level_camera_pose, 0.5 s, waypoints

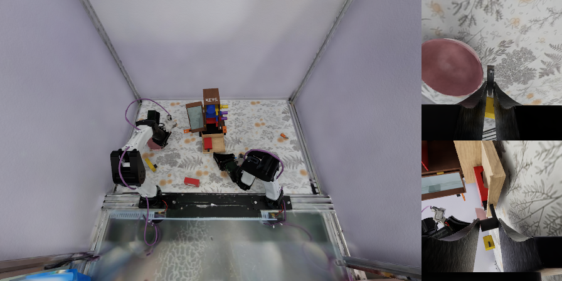R 17 918 432, -38 27 89, 9 96 -25, 33. L -297 867 489, 16 95 28, 83 2 -56, 9. Camera 957, -2 86 51, 100 2 0
R504730358462527589509596475033 L426717372516595528583502444009

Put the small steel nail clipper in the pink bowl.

R504730358462528588510596474000 L416715381521594527579500439000
